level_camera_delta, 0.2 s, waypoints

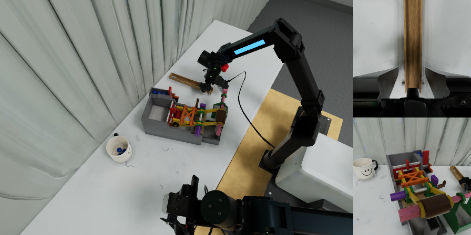R 136 850 694, -20 97 10, 47 1 88, 50. L -34 593 73, -84 52 13, -16 -1 -99, 44. Camera 874, -1 86 52, 100 1 0

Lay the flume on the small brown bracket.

R499501502500500501457 L500500500500501501501
